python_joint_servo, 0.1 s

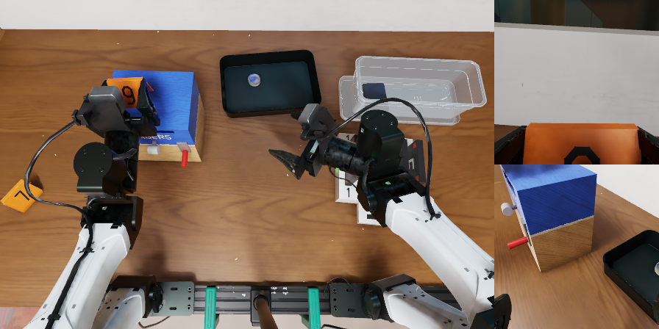R joints 17 76 38 14 -42 -17, 324 -43 205, 47 83 -31, 87 -50 0, 91. L joints -1 65 26 42 -2 -4, 380 257 291, 100 4 8, 3 -100 6, 66. Camera 62 33 786, 32 0 -95, 1 -100 0
right.servo_j([0.293, 1.329, 0.660, 0.238, -0.736, -0.296])
right.gripper.move(0.091)
left.servo_j([-0.016, 1.134, 0.460, 0.736, -0.030, -0.074])
left.gripper.move(0.066)

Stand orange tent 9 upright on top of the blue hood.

left.servo_j([-0.031, 1.206, 0.411, 0.839, 0.009, -0.014])
left.gripper.move(0.061)
